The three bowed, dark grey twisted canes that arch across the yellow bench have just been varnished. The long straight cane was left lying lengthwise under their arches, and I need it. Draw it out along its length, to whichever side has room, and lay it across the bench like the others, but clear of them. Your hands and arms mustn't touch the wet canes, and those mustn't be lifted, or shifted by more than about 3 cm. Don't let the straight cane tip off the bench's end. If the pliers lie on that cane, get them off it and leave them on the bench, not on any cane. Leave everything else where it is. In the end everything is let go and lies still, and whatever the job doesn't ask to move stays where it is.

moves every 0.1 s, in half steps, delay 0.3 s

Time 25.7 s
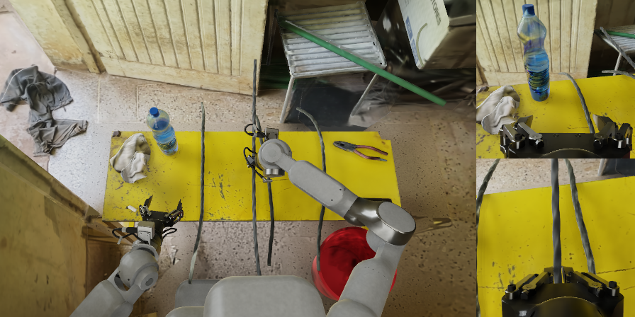C568 R514827373484595527598518497012e595747295 L447799335503560580600501495088e381765205

R436548502e448492532
R469528507
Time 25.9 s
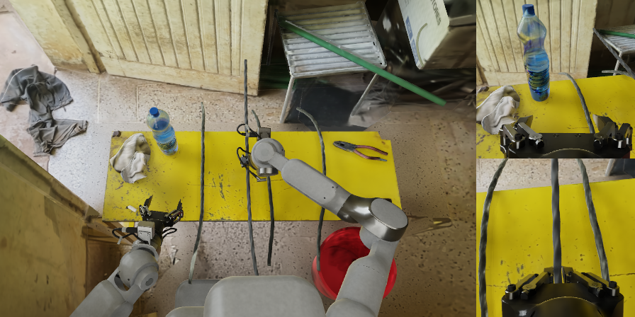C568 R509828374483595527598517499012e591747298 L447799335503560580600501495088e381765205

R476534506
R477546508
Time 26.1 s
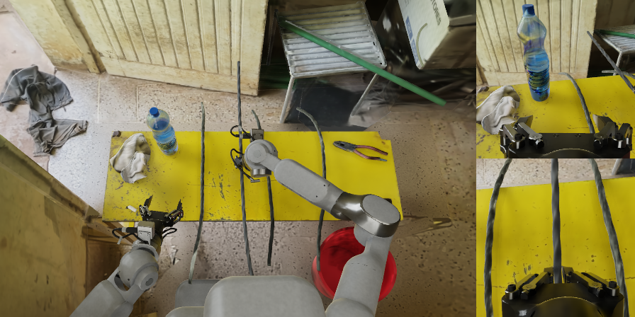C568 R503832374482595526598518501012e587747300 L447799335503560580600501495088e381765205

R475550496e468502513
R487540498499498499490e478492512
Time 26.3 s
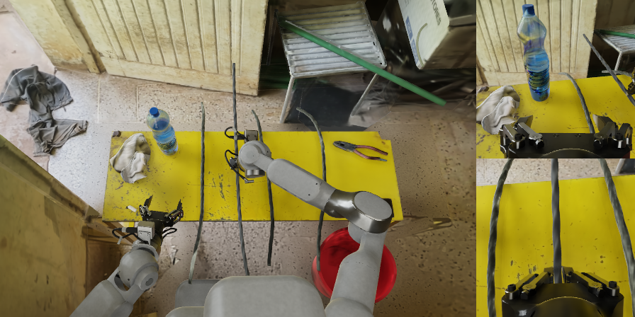C568 R500835375483595527598518501012e583747302 L447799335503560580600501495088e381765205

R497530503
R497526503
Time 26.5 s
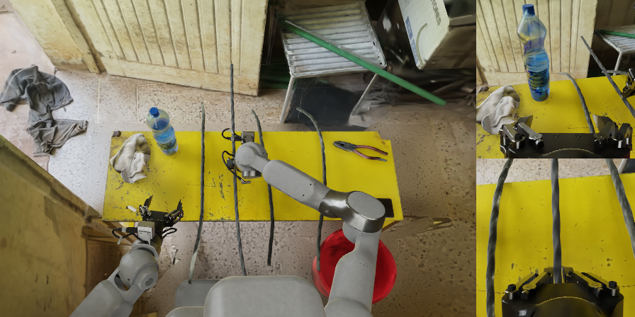C568 R498840375482595526598518501012e580748303 L447799335503560580600501495088e381765205

R497524497
R497520497
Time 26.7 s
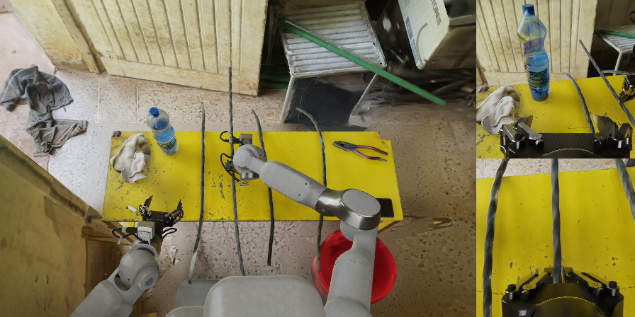C568 R497844375483595526598517502012e578748304 L447799335503560580600501495088e381765205

R496516498e494486508
R494516497e494482511
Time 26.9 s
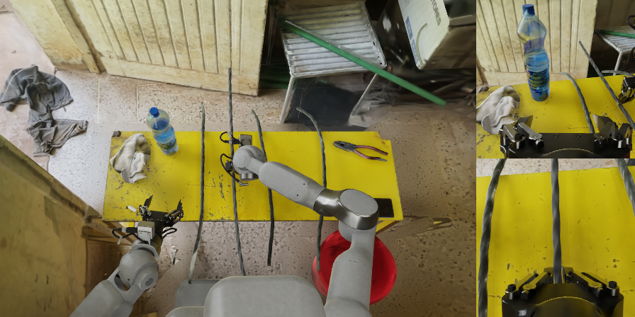C568 R497846376483595526599517502012e577748304 L447799335503560580600501495088e381765205

R499512501
R497514500
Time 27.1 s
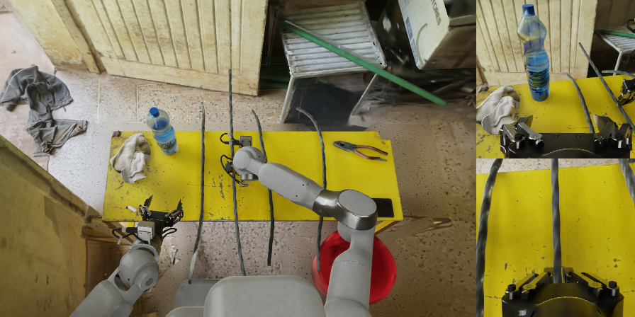C568 R497848375483595526598517502012e577748304 L447799335503560580600501495088e381765205

R496510498
R494506497500500500531
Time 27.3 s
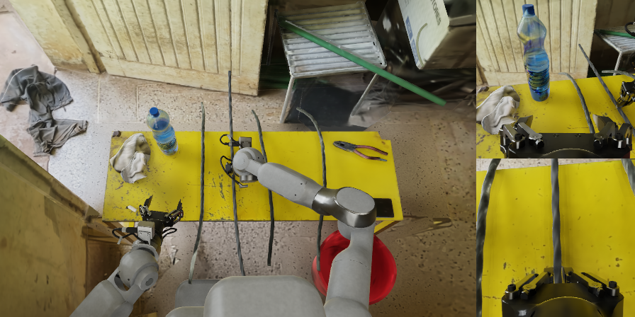C568 R497850375483595526599517502012e576747305 L447799335503560580600501495088e381765205

R496502498501500501531e498492504
R494502497500500500525e498492504
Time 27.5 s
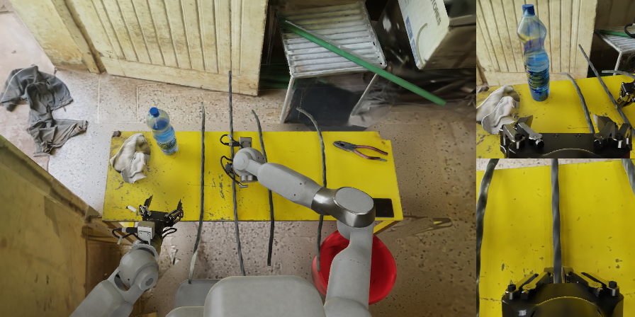C568 R497851376483595526599517502012e576747305 L447799335503560580600501495088e381765205

R497500497500500500507
R496500496
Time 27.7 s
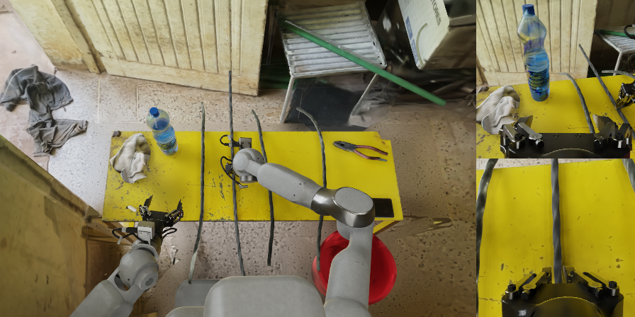C568 R497851376483595526598517502026e576747305 L447799335503560580600501495088e381765205

R497502497
hold
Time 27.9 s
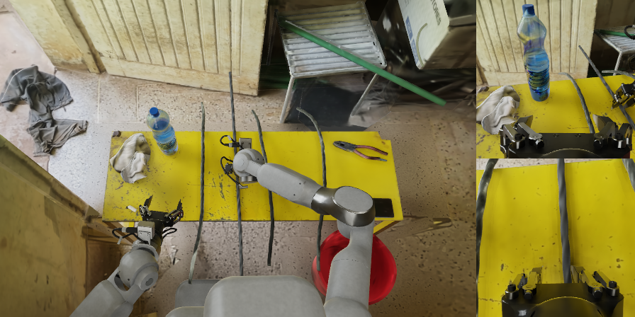C568 R497852376483595527598517502041e576746305 L447799335503560580600501495088e381765205

hold
hold
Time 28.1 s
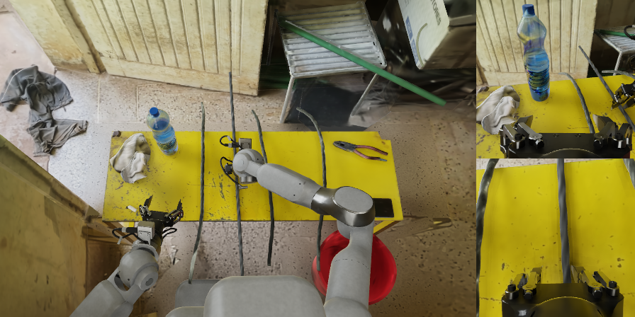C568 R497851375483595527598517502041e576746305 L447799335503560580600501495088e381765205

hold
hold
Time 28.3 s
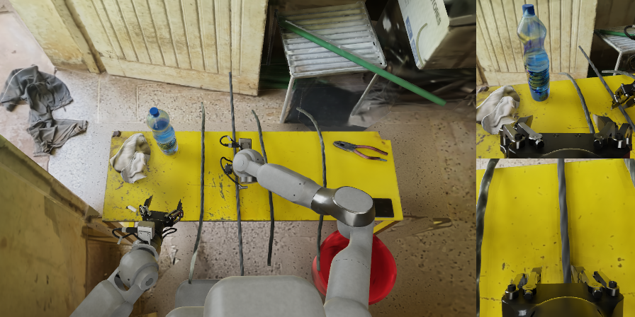C568 R497851375483595527598517502041e576746305 L447799335503560580600501495088e381765205

hold
R505474493
R509448486
R512418478500500500540
R510402466500500500540
R507396461501498501535
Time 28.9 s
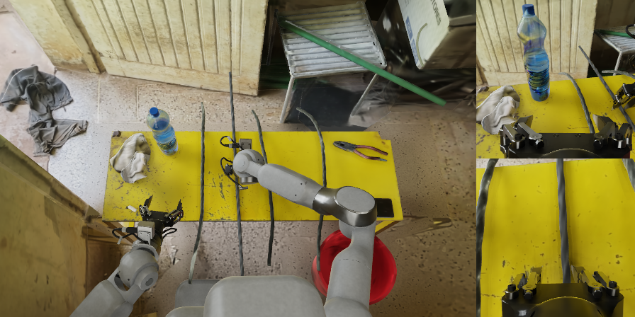C568 R498849374483595526599517502041e578745305 L447799335503560580600501495088e381765205

R507398455501496501516
R509410459501498501506
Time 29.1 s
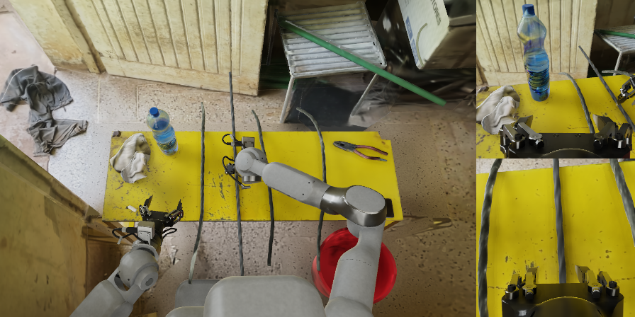C568 R500841371484595526599517501062e583741305 L447799335503560580600501495088e381765205

R506422465
R502458479
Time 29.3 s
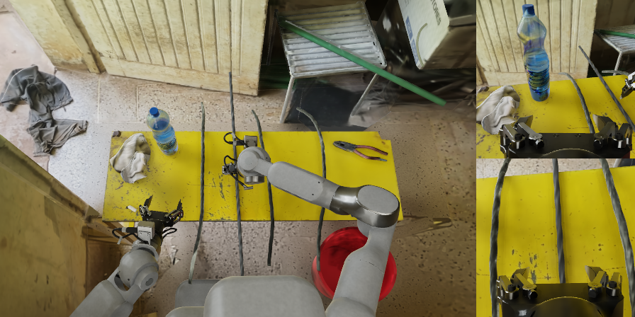C568 R501830367484595526599517501084e588737303 L447799335503560580600501495088e381765205

R497484494
hold
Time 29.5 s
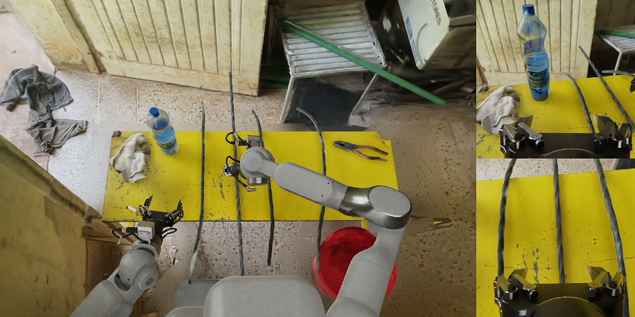C568 R502822363483595526599517501087e592734302 L447799335503560580600501495088e381765205

hold
hold
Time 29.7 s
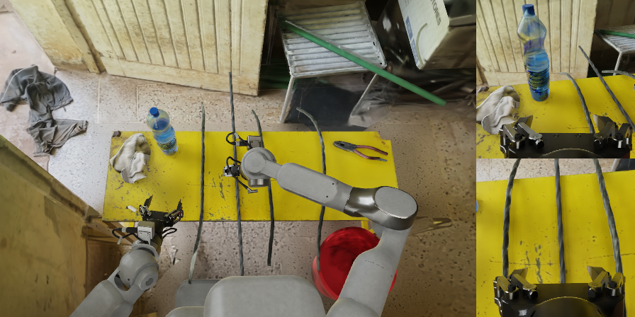C568 R502818361483595526598518502087e594732302 L447799335503560580600501495088e381765205

hold
hold
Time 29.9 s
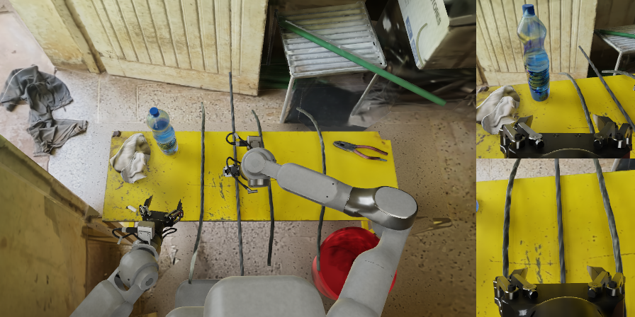C568 R502818361483595526598518502087e594732302 L447799335503560580600501495088e381765205

hold
hold
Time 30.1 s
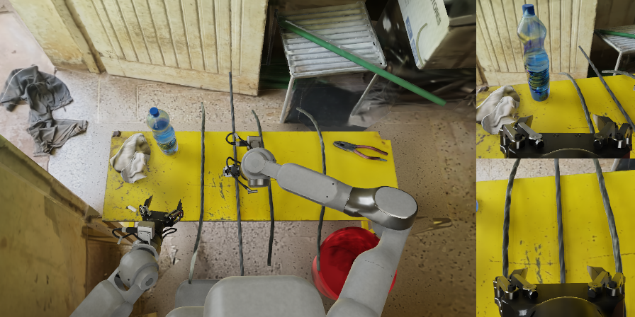C568 R502818361483595526598517502087e594732302 L447799335503560580600501495088e381765205

hold
hold
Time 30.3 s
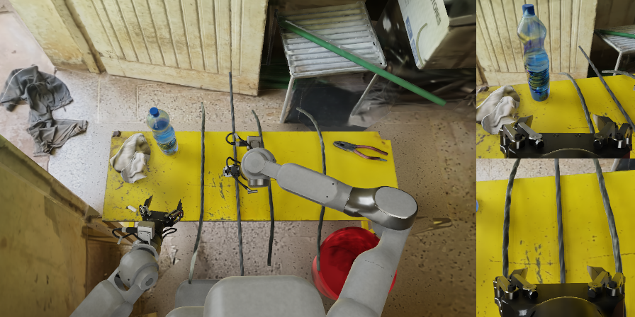C568 R502818361483595526598517502087e594732302 L447799335503560580600501495088e381765205

hold
hold
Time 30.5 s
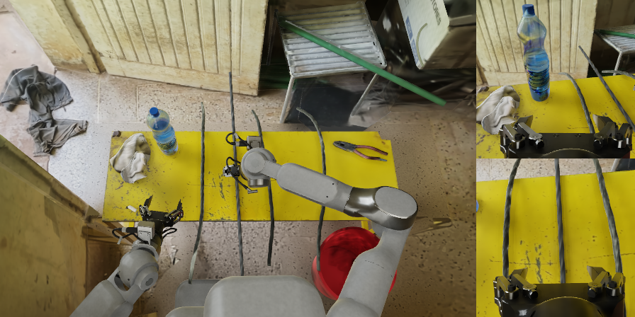C568 R502818361483595526598517502087e594732302 L447799335503560580600501495088e381765205

hold
hold
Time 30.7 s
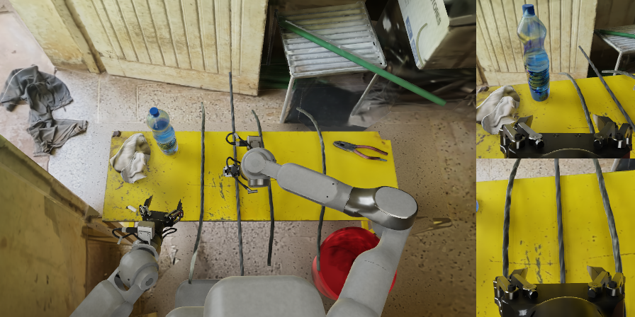C568 R502818361483595526598517502087e594732302 L447799335503560580600501495088e381765205

done
